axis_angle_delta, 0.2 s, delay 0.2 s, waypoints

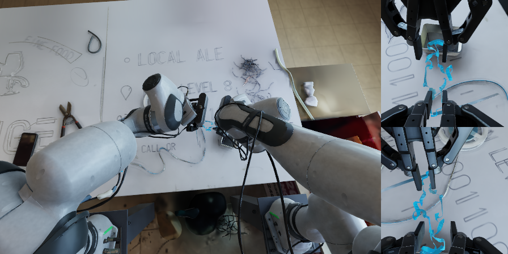R 416 -149 120, 18 42 -89, 92 -39 0, 42. L 426 -72 127, -13 -45 -88, -96 28 0, 19. Camera 169 -7 930, 29 -2 -96, -8 -100 0

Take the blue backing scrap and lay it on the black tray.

right position: 0.0 0.2 -0.1; rotation: 0.91 -0.13 0.40 0.3
left position: 0.0 -0.1 0.0; rotation: -0.25 0.88 0.41 0.2; gripper: 0.0
